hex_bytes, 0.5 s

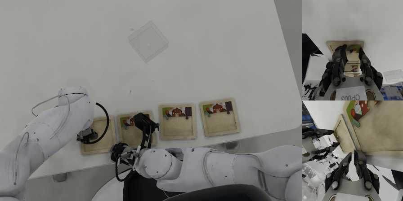R -113 1376 192, -63 70 32, 63 71 -32, 7. L -193 1373 257, 0 100 -2, -14 2 99, 34. Camera 1392, 0 97 24, 100 0 0

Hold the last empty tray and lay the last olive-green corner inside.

800807807800800800EF87FF7FB804800800800A28
